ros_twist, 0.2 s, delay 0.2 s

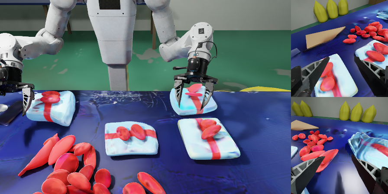R 465 -297 156, 79 22 -57, 26 -97 -2, 82. L 435 305 176, 74 -20 -65, -38 -91 -15, 76. Camera 968 153 597, -81 0 -59, -1 100 0

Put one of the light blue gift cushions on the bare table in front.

right_twist: {linear: {x: 0.000, y: 0.000, z: 0.000}, angular: {x: 0.00, y: 0.00, z: 0.00}}
right_gripper: {position: 0.082}
left_twist: {linear: {x: -0.095, y: 0.028, z: 0.007}, angular: {x: 0.52, y: 0.23, z: -0.41}}
left_gripper: {position: 0.068}
